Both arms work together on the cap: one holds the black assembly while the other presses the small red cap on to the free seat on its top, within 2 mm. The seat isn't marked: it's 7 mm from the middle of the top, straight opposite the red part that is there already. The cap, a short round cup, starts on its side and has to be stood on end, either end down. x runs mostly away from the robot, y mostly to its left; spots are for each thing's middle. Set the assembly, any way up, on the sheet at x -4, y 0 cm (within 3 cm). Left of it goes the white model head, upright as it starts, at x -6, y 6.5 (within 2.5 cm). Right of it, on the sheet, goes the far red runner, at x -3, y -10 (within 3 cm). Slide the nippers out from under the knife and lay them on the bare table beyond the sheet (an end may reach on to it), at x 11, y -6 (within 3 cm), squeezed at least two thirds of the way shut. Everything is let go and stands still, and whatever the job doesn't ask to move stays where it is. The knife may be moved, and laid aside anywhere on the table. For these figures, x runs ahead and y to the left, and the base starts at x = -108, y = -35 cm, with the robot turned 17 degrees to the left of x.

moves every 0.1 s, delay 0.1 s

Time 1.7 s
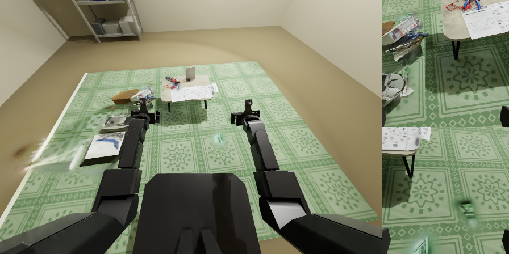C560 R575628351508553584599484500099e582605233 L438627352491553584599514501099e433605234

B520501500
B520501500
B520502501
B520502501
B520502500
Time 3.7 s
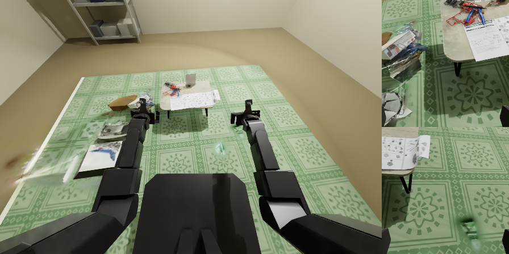C560 R575630351508553584599484501099e582607234 L437629352491553584599514502099e433607234

B520502500
B520502500
B520502500
B521502500
B521502500
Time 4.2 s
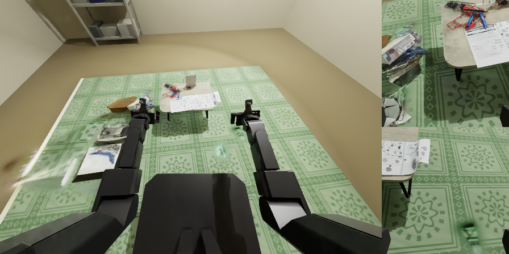C559 R574628350508553584599484500099e581605232 L437627351491553584599514502099e432605234

B521502500
B520502501
B520502500
B520502500
B520502500
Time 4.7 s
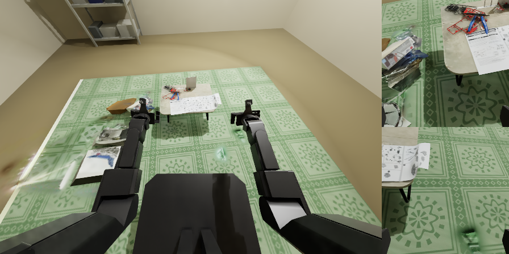C560 R576627350509553584599484500099e582604233 L438627352491553584599514501099e433604234

B520501500
B520501500
B520502500
B520502500
B520502500
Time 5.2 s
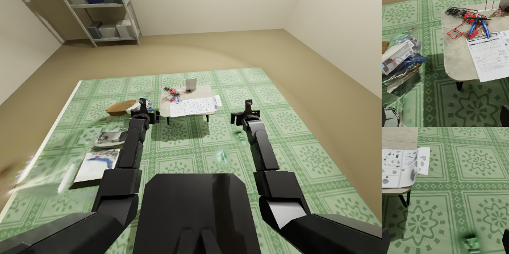C560 R575627344509553584599484500099e581605227 L437627346491553584599514501099e432605228

B520502501
B520502501
B520502500
B520502500
B520502500
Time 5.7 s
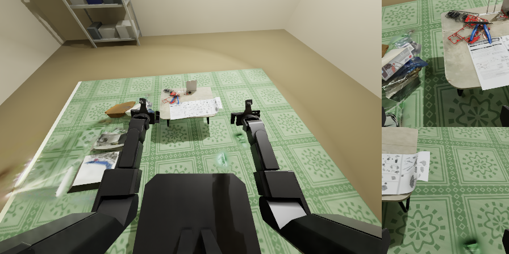C560 R574631351508553584599484500099e581609233 L436631352491553584599514502099e432609235

B520502500
B520502500
B520502501
B520502501
B520502500
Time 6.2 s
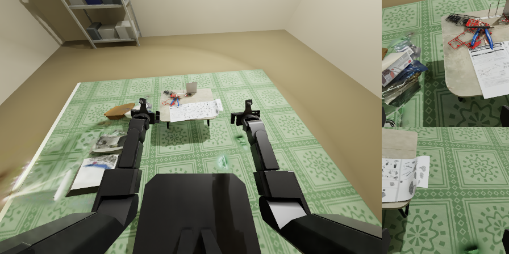C560 R575631350508553584599484500099e581608232 L437630351491553584599514502099e432608233

B520502500
B520501500
B520501500
B520501500
B520502500
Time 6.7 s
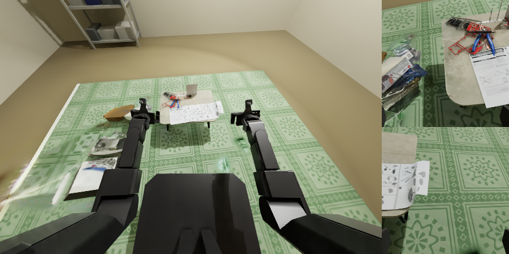C560 R576630348508553584599484501099e584607230 L439629348490553584599514502099e435607230

B520502500
B520502500
B520502500
B520502501
B520502501
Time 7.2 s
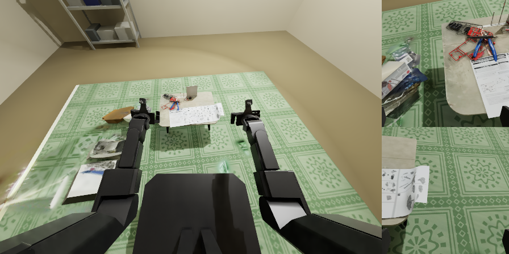C560 R574632352509553584599484500099e580609235 L437631355492553585599514501099e431609237

B520502500
B521502500
B521502500
B521502500
B520502500
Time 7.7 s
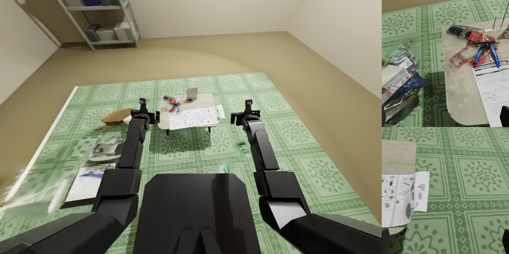C560 R572624350509553584599484500099e578602232 L434624352492553585599514501099e429602234

B520502500
B520502500
B520502500
B520502500
B520502501
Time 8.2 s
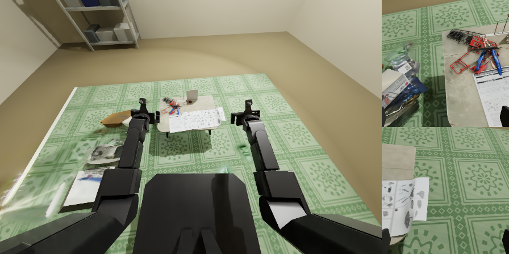C560 R571631348508553584599484501099e578608231 L434631349491553584599514502099e429608232

B520502501
B520502500
B520502500
B520502500
B520501500
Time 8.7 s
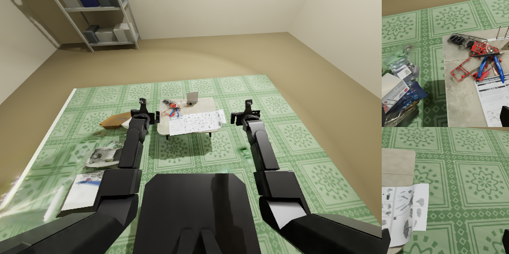C559 R576628351508553584599484501099e583605233 L439627351491553584599514502099e435605234

B520501500
B520501500
B520502500
B520502501
B520502500
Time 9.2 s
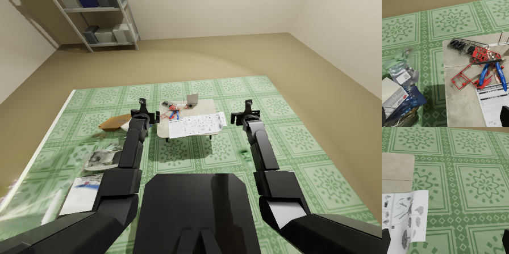C560 R572629349509553584599484500099e579607231 L435629350491553584599514501099e430607232

B520502500
B520502500
B520502501
B520502501
B520502500
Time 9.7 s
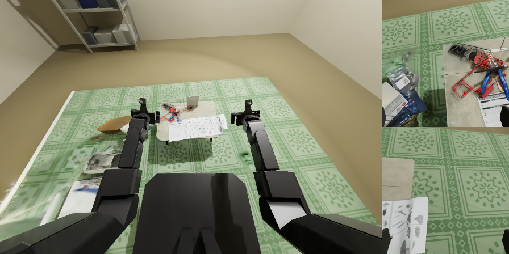C561 R575631349508553584599484501099e583609231 L438631350491553584599514502099e434609232

B520502500
B520502500
B520502500
B520502500
B520502500
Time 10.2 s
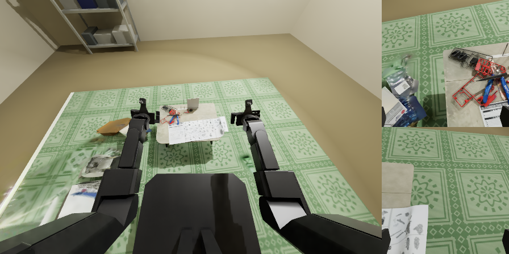C560 R578633349508553584599484500099e584610231 L440632350491553584599514501099e436610232

B520502500
B520502500
B520502500
B520502501
B520502500
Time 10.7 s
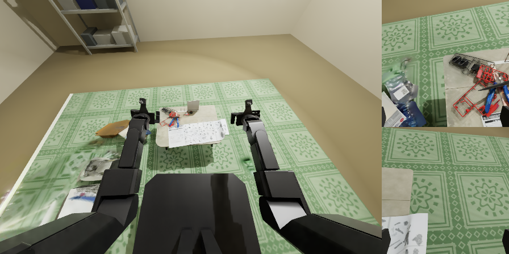C560 R574629349508553584599484500099e581606231 L436628350491553584599514502099e432606232

B520502500
B521502500
B521502501
B521501501
B520501500
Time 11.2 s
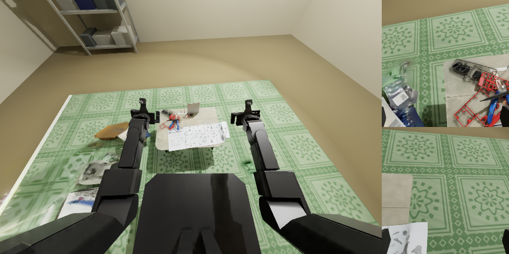C560 R574631350508553584599484501099e581608233 L436631350490553584599514502099e432608232

B520502500
B520502500
B520502500
B520502500
B520502500
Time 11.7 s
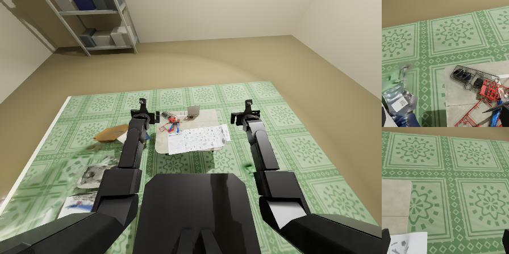C560 R576627350508553584599484500099e583605233 L438627352491553584599514502099e434605234

B520502500
B520502501
B520502500
B520502500
B520502500
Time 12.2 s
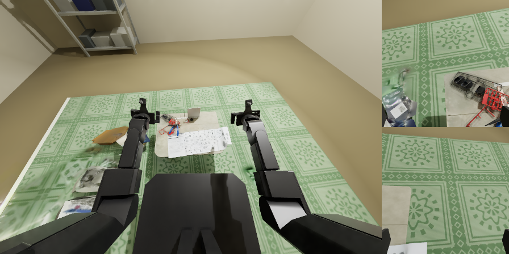C560 R573627348509553584599484500099e579604231 L435626350491553584599514501099e430604232

B520502500
B520502500
B520502501
B520502500
B520501500
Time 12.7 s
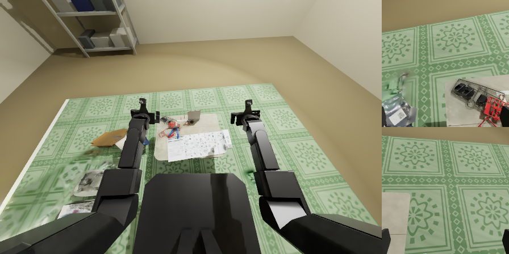C560 R577630352507553585599484502099e585607235 L439630352490553584599514503099e436607234

B520501500
B520502500
B520502501
B520502501
B515502500
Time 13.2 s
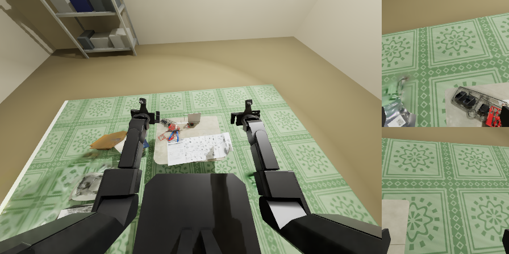C560 R575629349509553584599484500099e581606231 L438628351491553584599514501099e433606233

B510501500
B506501500
hold
hold
hold
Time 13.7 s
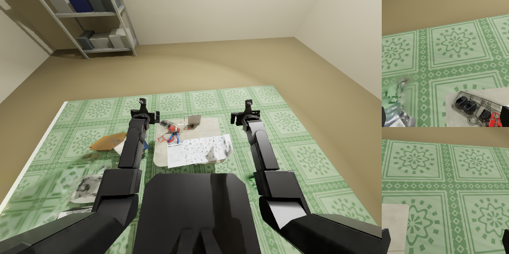C560 R573629349509553584599484500099e579606231 L436628351492553585599514501099e430606233

R500507500e500507500 L500507501e500507501
R500513501e500514501 L500514500e500514500
R500520500e500520500 L500521500e500520500
R500527500e500526500 L500527500e500526500
R500532500e500531500 L500531500e500531500
R500535500e500535500 L500535500e500535500
R501539499e500539500 L500539500e500539500
R500542499e501543500 L499544498e499543500
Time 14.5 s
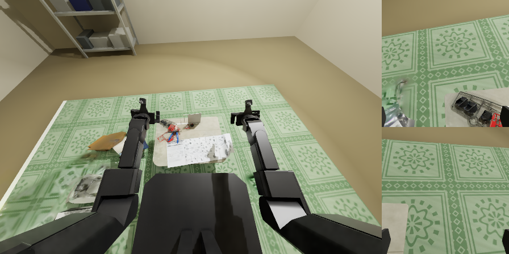C560 R575632349508552585599484500099e581608231 L437631350492552585599514501099e433608232

R500542499e501547501 L499544498e499547500
R500542499e501550501 L501543499e499550500
R500542499e502554500 L502544499e499554501
R500542499e504558501 L502544499e498558500
R500542499e505561500 L501544498e497562500
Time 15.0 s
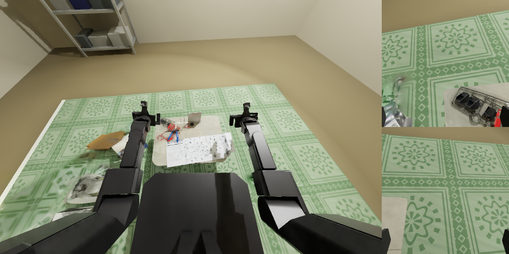C560 R574634351508552585599484501099e579606233 L436633352491552585599515501099e432606234

R500542499e505565500 L501544498e495566500
R500535499e506562500 L502537498e494562500
R500527499e507559500 L502530498e494559500
R501522500e508556500 L502525499e493557500
R501520501e508554500 L502522500e493555500
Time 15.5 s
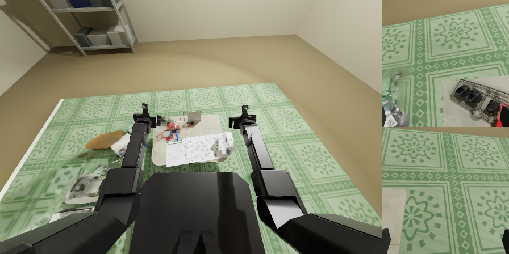C559 R573637351508554584599484501099e578606234 L434637352491553584599515502099e432606235

R501519501e508552500 L502519502e494553501
R501520501e508551500 L501517502e494551501
R500520501e507549500 L501518501e494549500
R501520501e507547500 L501518501e494547500
R501519501e507545500 L501518501e494545501
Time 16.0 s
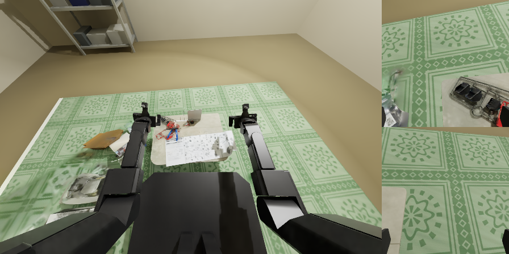C559 R576634353509554584599484499099e579605235 L438634356492554584599515500099e434605238

R501519500e507543500 L501518501e494543501
R501519501e507541500 L501518501e495541501
R502519501e507539500 L502518502e495540501
R502519501e507537501 L502518501e495538501
R501520500e506535500 L501518501e495536500
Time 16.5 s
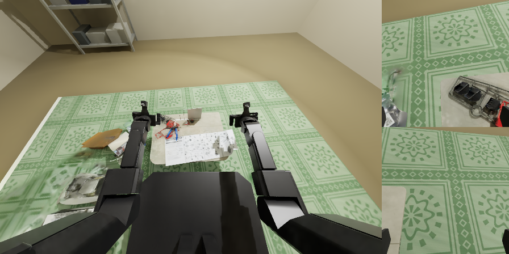C560 R576632349509554584599484500099e581605232 L439632351491554584599514501099e435605233

R501520500e505533500 L500518501e496534500
R499520501e504532500 L499518501e495532501
R499519501e504530501 L499518501e496530500
R500519501e504528500 L499518501e496528500
R500519501e503526500 L498518501e496526500
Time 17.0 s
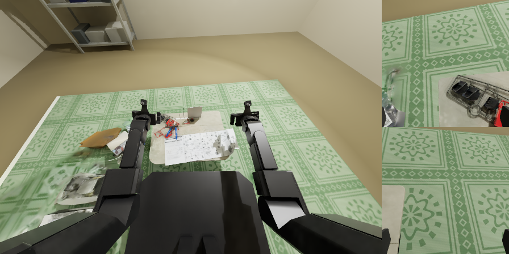C560 R574631348509554584599484500099e579607231 L437631350492554584599514501099e432607232

R500520500e503524500 L498517501e496524500
R500518500e502521500 L498516501e497521500
R500516500e502518500 L499515501e497518500
R500513501e502515501 L499512501e497515500
R500511501e502512501 L499509500e497512500
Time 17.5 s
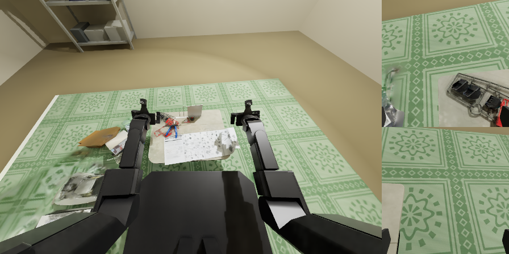C560 R576630349508553584599484501099e583607231 L439630350491554584599514502099e435607232

R500508501e502509500 L498506500e497509500
R500505500 L498503501
R500503500
hold
hold
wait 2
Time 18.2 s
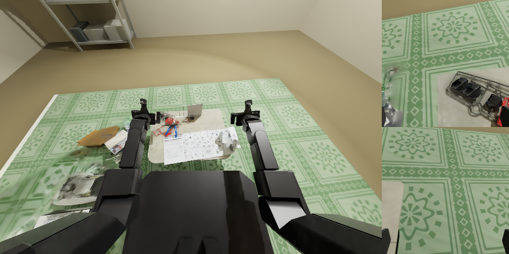C560 R576630349508553584599484501099e583606231 L439630350491553584599514502099e435606232

hold
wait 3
L502497501501501500500e497500501
L507488507503504500500e490498505
L513474513507507501500e481494511
L520460518510511502500e471489518
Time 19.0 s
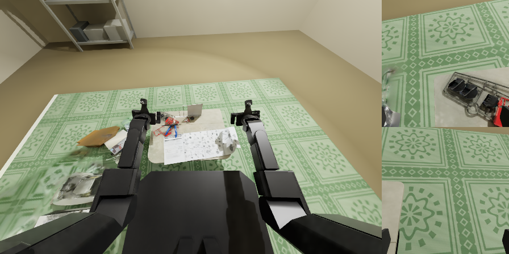C560 R576630349508553584599484501099e583606231 L440629350494552585599513499099e431605233

L529449520512515502500e464483524
L535447516512517502500e459478527
L539454506510519502500e455472527
L541463495507521502500e453466526
L538474484503521502500e453461524
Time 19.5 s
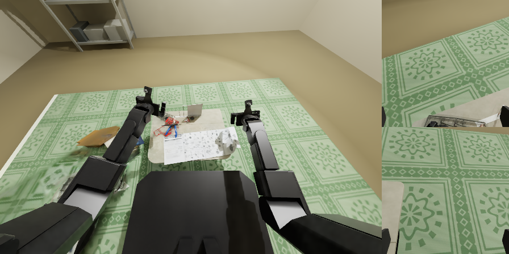C560 R576630349508553584599484501099e583606231 L456609355518539590596514475099e412594243

L532486475499520502500e455458521
L524497466496519503500e458455517
L513507460492516503500e462454513
L502514456489512504500e465454509
L494516455488509504500e470456506
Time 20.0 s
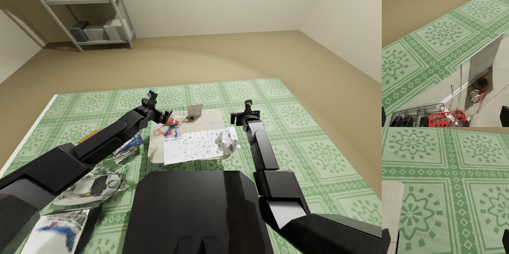C560 R576630349508553584599484501099e583606232 L466609340543548577584510447099e391573251

L490517455488507503500e475460502
L485516459489504503500e480465500
L485513465490502502500e484471499
L489507473492502501500e489479498
L495502485496501501500e494488499
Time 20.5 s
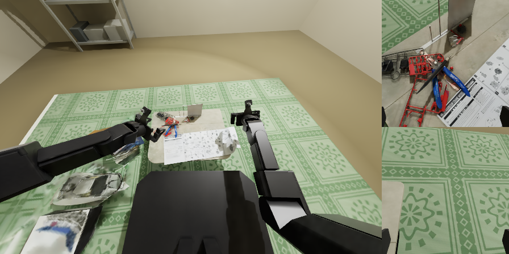C560 R576630349508553584599484501099e583606231 L458619319544565561581501441099e380555251

L501497496e498496501
L506495500
L505495502
L504496502
L504496502
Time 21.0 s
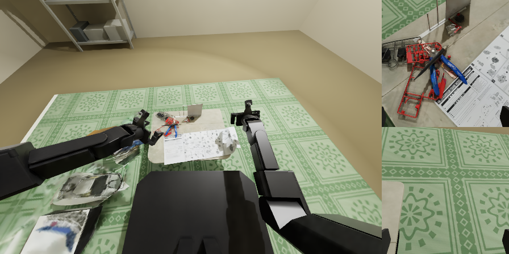C560 R576630349508553584599484501099e583606231 L457620317544568559580500441099e378552251

L504497502
L503498501
L503499500
L502499500
L502500501
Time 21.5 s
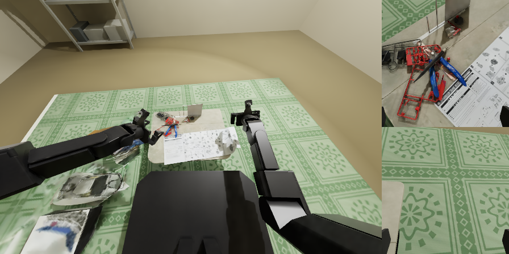C560 R576630349508553584599484501099e583606231 L457619317544567560580500440099e378552251

hold
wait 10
R488499491499498501500
R476496481499496502500
R467493476499494502500
R476498483499496502500
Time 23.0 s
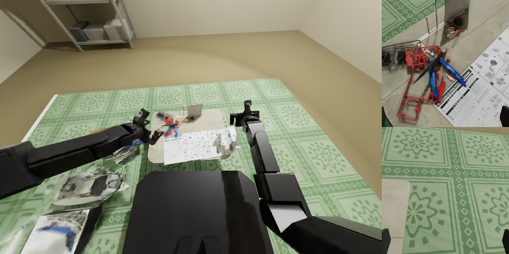C560 R572628346506554584599484504099e583606229 L457618317544567560580500440099e378552251

R475495485500496503500
R473494481499496503500
R465493475499495503500
R475498483499496502500
R477495485500496502500
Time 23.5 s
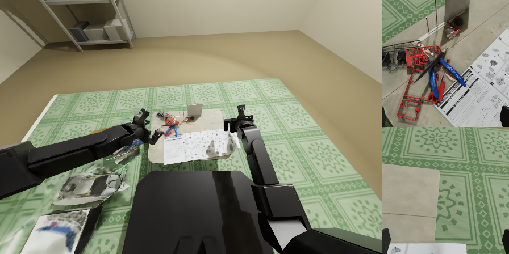C560 R560627336498557582599488511099e580607221 L457618317544567560580500440099e378552251

R475494481499496502500
R467493475499495503500
R476497483499497502500
R478495485500497501500
R475493481500496501500
